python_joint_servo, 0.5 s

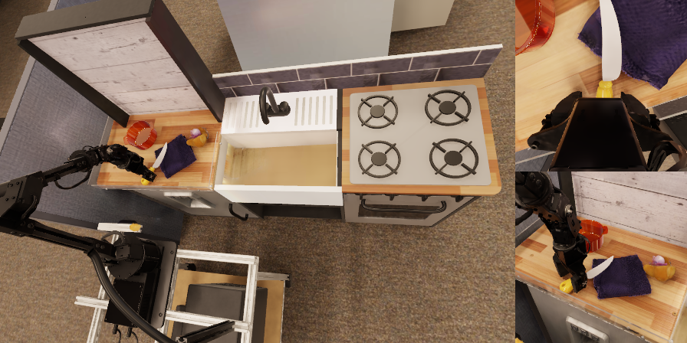R joints 15 5 46 0 35 36, 231 59 17, 2 1 -100, -39 -92 -2, 45. Camera -1 -501 700, 31 30 -90, 10 -96 -28
arm.servo_j([0.253, 0.096, 0.803, 0.008, 0.615, 0.624])
arm.gripper.move(0.045)

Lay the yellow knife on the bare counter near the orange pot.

arm.servo_j([0.244, 0.054, 0.791, 0.007, 0.667, 0.619])
arm.gripper.move(0.000)
